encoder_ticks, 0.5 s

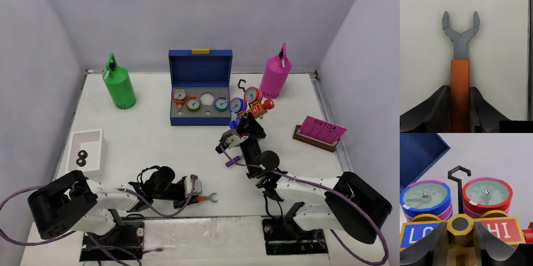R joints 45 72 18 70 29 -61, 313 -146 240, 94 25 23, -2 -63 77, 22. L joints -57 77 14 28 26 17, 112 25 19, 5 -86 -51, -100 -7 1, 16. Camera -173 20 939, 52 -1 -85, -2 -100 0
2557,2865,2251,2846,2383,1354,22,1399,2921,2203,2363,2339,2239,16

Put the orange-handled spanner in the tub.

2557,2865,2251,2846,2383,1354,0,1425,2777,2281,2090,2346,2196,0
